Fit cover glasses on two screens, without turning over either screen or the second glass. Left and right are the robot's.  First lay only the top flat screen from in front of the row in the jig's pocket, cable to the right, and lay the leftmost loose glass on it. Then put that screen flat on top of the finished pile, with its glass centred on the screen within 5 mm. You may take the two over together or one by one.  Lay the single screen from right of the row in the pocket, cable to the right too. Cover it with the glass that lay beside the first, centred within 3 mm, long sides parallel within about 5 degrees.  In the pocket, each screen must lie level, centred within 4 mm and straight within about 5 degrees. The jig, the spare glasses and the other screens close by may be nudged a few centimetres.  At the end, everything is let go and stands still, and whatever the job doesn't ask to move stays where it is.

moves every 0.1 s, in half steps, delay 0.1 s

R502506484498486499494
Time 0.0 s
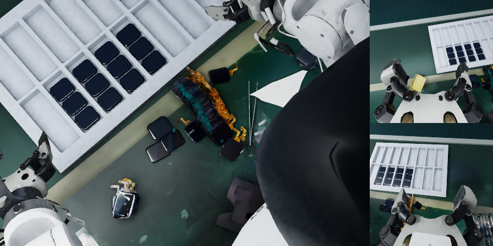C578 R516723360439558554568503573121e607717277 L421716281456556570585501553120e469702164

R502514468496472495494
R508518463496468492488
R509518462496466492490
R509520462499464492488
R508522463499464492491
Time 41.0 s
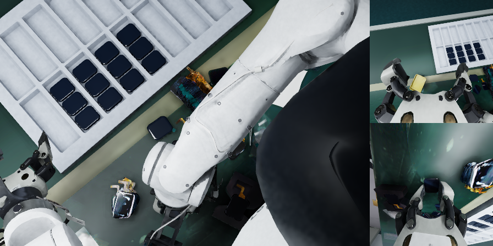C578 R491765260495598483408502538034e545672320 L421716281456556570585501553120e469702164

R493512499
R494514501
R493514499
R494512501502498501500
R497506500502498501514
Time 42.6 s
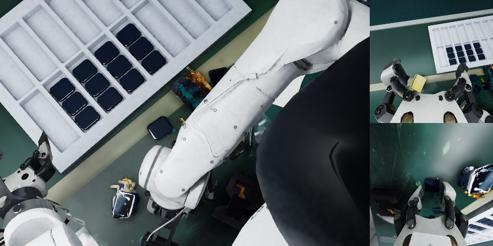C578 R489768259494599484407500537042e545673319 L421716281456556570585501553120e469702164

R530444501500504503500
R560440501500508503500
R575462498500504500500
R572482498500504500500
R571494500e546512526
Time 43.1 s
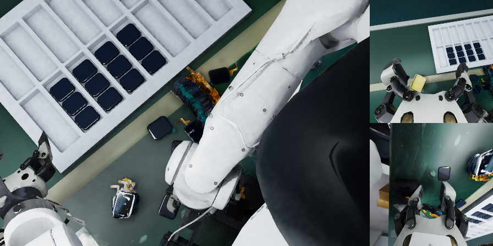C578 R501758259492598484409500542042e551669326 L421716281456556570585501553120e469702164

R566496500500502500500e544514522
R558500494498504499500
R549502495
R540502498500502500500
R531500499
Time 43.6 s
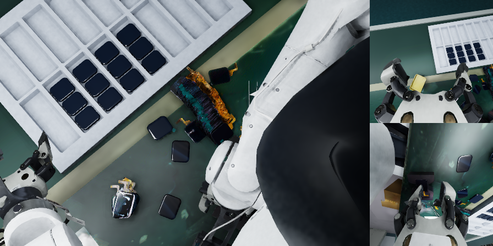C578 R515757259492598484411500545042e560671331 L421716281456556570585501553120e469702164

R521500499
R516504499
R516506499
R517506498
R516504499
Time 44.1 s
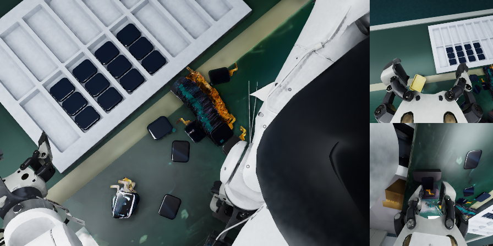C578 R520758259492598485411500546042e563671332 L421716281456556570585501553120e469702164

R516504499
R514504498500502500500
R510504497
R506502499
hold
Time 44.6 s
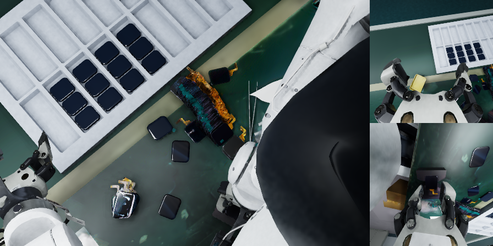C578 R522759259492598485412500547042e564672332 L421716281456556570585501553120e469702164

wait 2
R501506498
R501512498
R501516498
R500516500
R500512500
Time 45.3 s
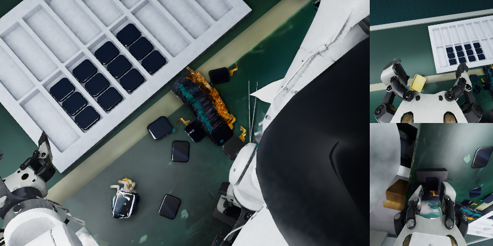C578 R523761258492598484412500547042e565672332 L421716281456556570585501553120e469702164

R500508500
R500506500
R499506502
R499504502
R500502500500498500494
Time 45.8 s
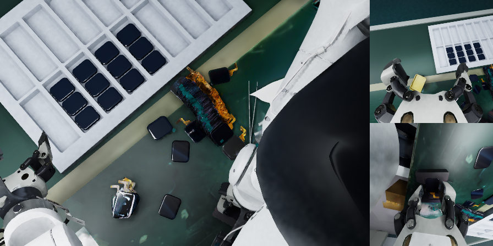C578 R523763259492598484412500547042e565673332 L421716281456556570585501553120e469702164

R500502500500498500494
R500502500500500500488
R499500502500500500488
R501500498498500499488
R504500498500500497488
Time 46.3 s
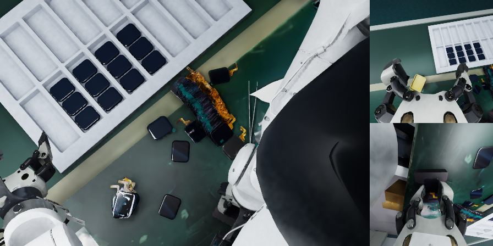C578 R523763259491598484411500546032e564673332 L421716281456556570585501553120e469702164

R500500500500500500494
R499500502500500500494
R499500502500500500494
R499500502500500500504
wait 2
R493484502
R486466502500498500500
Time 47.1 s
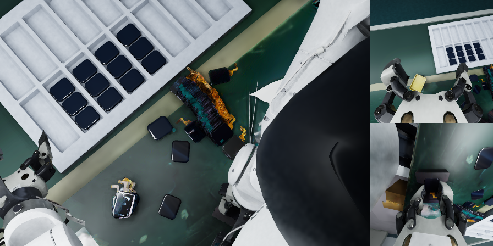C578 R523763258492598484411501546031e564673332 L421716281456556570585501553120e469702164

R457464500500494503500
R434474500500492503500
R434482504502494501500
R434488504502494501500
R428494505500492503500
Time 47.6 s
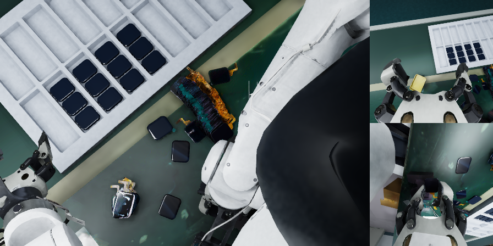C578 R512757259494598484409501542031e558670330 L421716281456556570585501553120e469702164

R428496505500494503500
R429498503502494501500
R425498502502494501500e464508472
R428498502500494503500e468510473
R430500499499494502500
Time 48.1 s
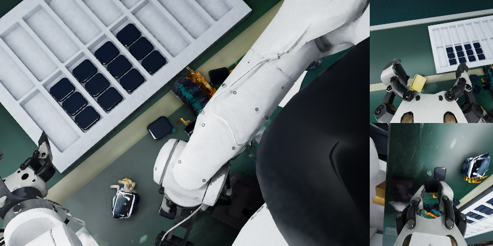C578 R494756260494599484407500536031e549670324 L421716281456556570585501553120e469702164

R427500499500494500500
R429498500500494500500
R437498499
R446500501499496502500
R456502498
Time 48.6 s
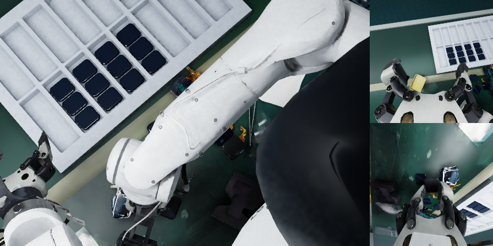C578 R477756260495598483405501530031e540670316 L421716281456556570585501553120e469702164

R464502500502496501500
R471500498
R482500497e494512485
R485502496e497514488
R486504495
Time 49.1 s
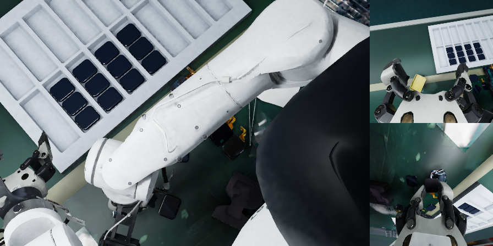C578 R470757261495599484404500528031e536670311 L421716281456556570585501553120e469702164

R485504496
R485504496
R487506497
R487506497
R492504497
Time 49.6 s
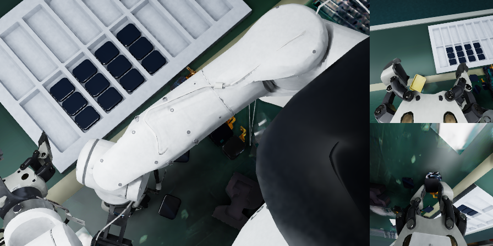C578 R467758261495598483404500528031e535672308 L421716281456556570585501553120e469702164

hold
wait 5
R500502500
R500506500
R500506503
R502506501
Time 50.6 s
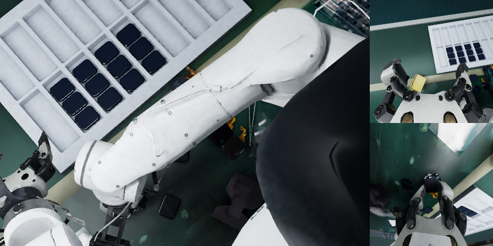C578 R466759261495598483404500528031e534672307 L421716281456556570585501553120e469702164

R500504500
R499504502
R499502502500500500514
R500500500500500500511
R500500500500500500507
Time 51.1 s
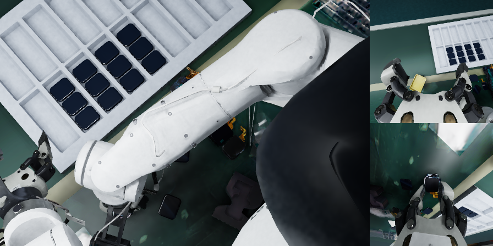C578 R466760261495598483404500528037e534672307 L421716281456556570585501553120e469702164

hold
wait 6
R504480501
R508462499
R531472499499506502500
R557492499500508500500
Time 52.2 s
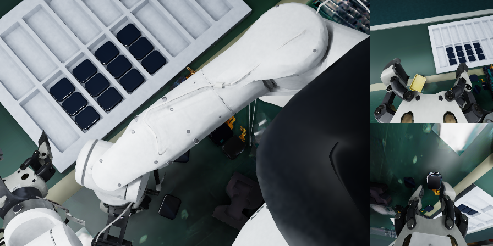C578 R468756260495598483404500529041e535671310 L421716281456556570585501553120e469702164

R564502499501506498500
R556512496500504500500e535518530
R550518498500504500500e534522524
R545520494498506499500
R535516497
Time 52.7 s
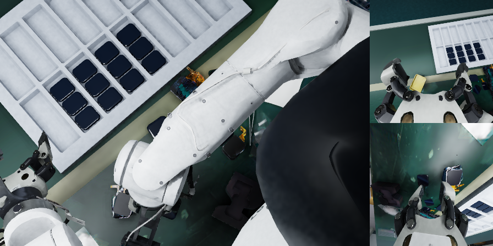C578 R482758260494598484406500535041e543674317 L421716281456556570585501553120e469702164

R530514498
R517508498
R511510499500502500500
R507512501
R508514499
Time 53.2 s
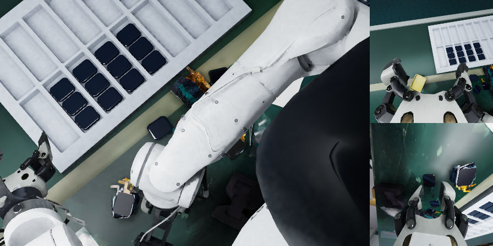C578 R486761259494599484407500536041e546676319 L421716281456556570585501553120e469702164

R508512499
R510512500
R508512499500502500500
R506510499
R503504500
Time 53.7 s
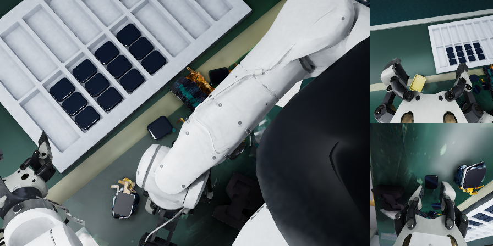C578 R488764259494599484407500537041e547677319 L421716281456556570585501553120e469702164

hold
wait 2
R502508501
R502514501
R503518502
R500512503
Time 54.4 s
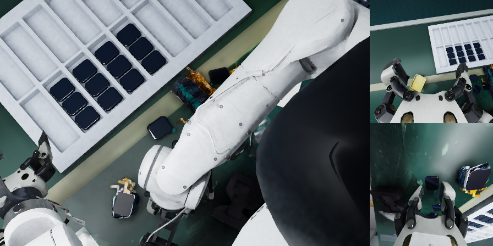C578 R489766259493598484407500537041e548678319 L421716281456556570585501553120e469702164

R502510501
R500512500
R500516500
R500510500
R500504500500500500494
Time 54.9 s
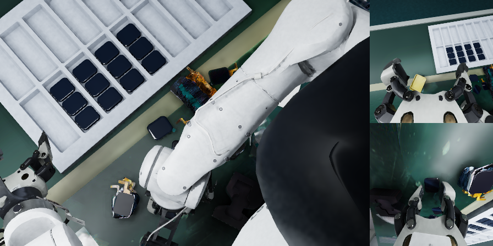C578 R489769260493598484407500537041e548679318 L421716281456556570585501553120e469702164

R500502500500500500494
R500502500500500500488
R502502501500500500488
R502502501500500500488
R502502501500500500494
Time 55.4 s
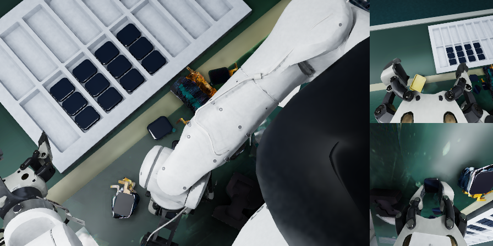C578 R489769259493598484407500537034e548680318 L421716281456556570585501553120e469702164

R502502501500500500494
R502502501500500500494
R502502501500500500504
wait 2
R499480502
R499458502500498500500
R466434501500494500500
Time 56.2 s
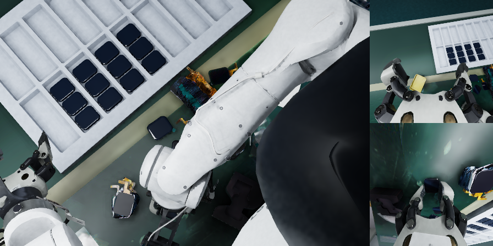C578 R489767259494598484407501537034e547679318 L421716281456556570585501553120e469702164

R439424503500490500500
R425448505500492503500
R434480507502494504500
R449496504
R457496500499498502500
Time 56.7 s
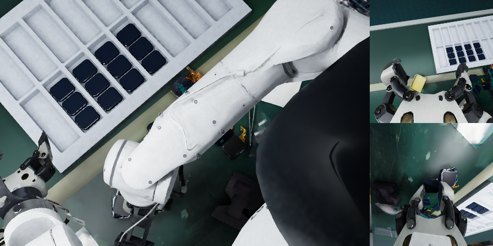C578 R476757260495598483405501531034e540673315 L421716281456556570585501553120e469702164

R464494500
R479496501500498500500
R484500501
R483502499
R484504501
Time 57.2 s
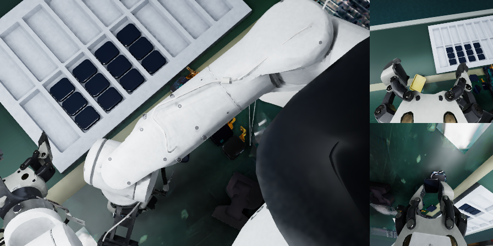C578 R470757260495598483404500529034e537672311 L421716281456556570585501553120e469702164

R486504499
R486504499
R487504497
R491502498
R496500499
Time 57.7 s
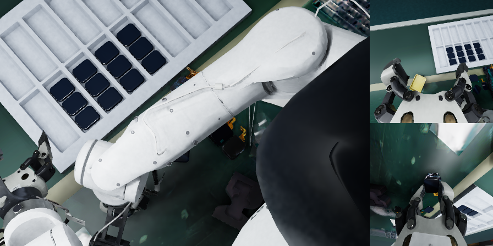C578 R466758260495598483404500529034e535673308 L421716281456556570585501553120e469702164

hold
hold
hold
R500502497500498500500
R498506499
R500508500
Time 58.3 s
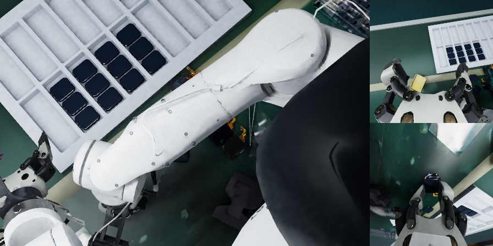C578 R466758260495598483404500529034e534673307 L421716281456556570585501553120e469702164

R500506500
R501504498
hold
R500502500500498500514
R500500500500498500509
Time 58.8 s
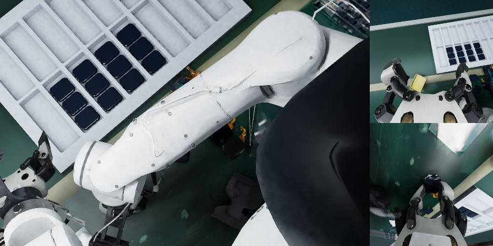C578 R466759260495598483404500528035e534673307 L421716281456556570585501553120e469702164

R500500500500500500505
hold
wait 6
R509488512500504500500
R516476522500508500500
R526478545502518501500
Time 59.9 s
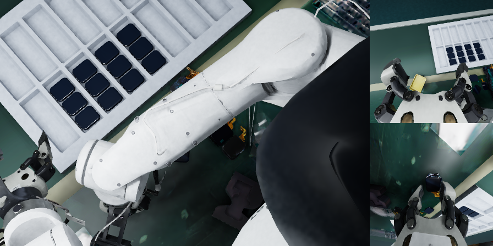C578 R467758261495598483405501530042e536673309 L421716281456556570585501553120e469702164

R534488557502524501500
R535494553500522500500
R535496550499522502500
R538496555499524502500
R535498553500522500500
